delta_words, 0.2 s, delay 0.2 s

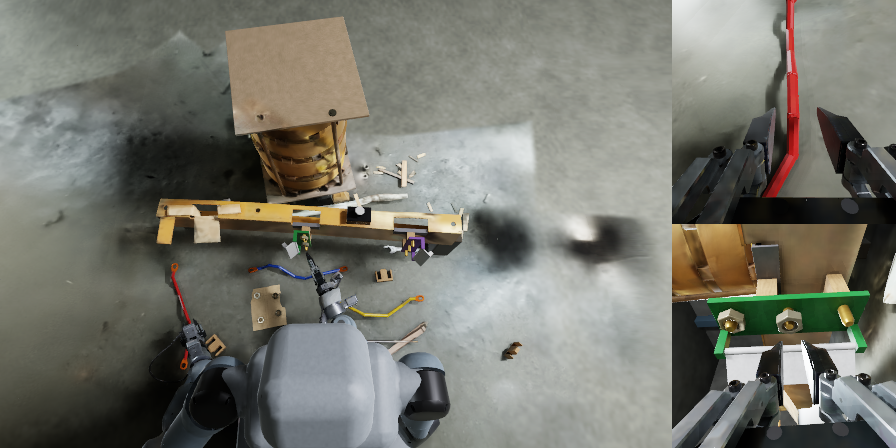R -91 1264 360, -45 0 89, 2 100 1, 17. L -581 1477 141, -50 58 64, 86 23 46, 35. Camera 1546, 1 93 36, 100 -1 0

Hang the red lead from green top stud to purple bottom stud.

R left 6 away 5 tipaway 0 L left 7 down 8 away 8 tipaway 0 open 1
